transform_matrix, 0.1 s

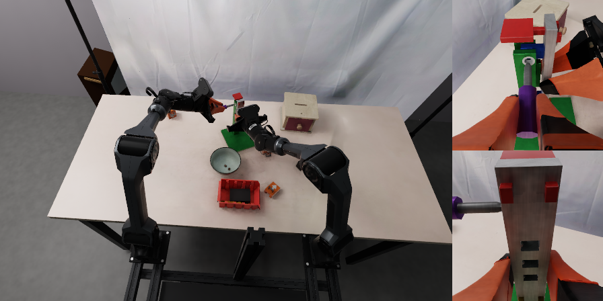R 483 -9 168, 85 36 -38, 39 -92 0, 28. L 479 73 217, 34 -81 -48, -92 -39 0, 15. Camera -193 48 943, 54 0 -84, 2 -100 2
right matrix: 0.346 0.391 0.853 0.483 0.151 -0.920 0.361 -0.009 0.926 0.004 -0.377 0.168; gripper: 0.028
left matrix: 0.187 -0.921 0.341 0.479 -0.443 -0.389 -0.808 0.073 0.877 0.000 -0.481 0.217; gripper: 0.015

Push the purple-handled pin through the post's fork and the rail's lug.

right matrix: 0.346 0.391 0.853 0.481 0.153 -0.920 0.361 -0.010 0.926 0.006 -0.378 0.162; gripper: 0.000
left matrix: 0.188 -0.921 0.341 0.479 -0.445 -0.389 -0.807 0.073 0.876 0.000 -0.483 0.216; gripper: 0.000
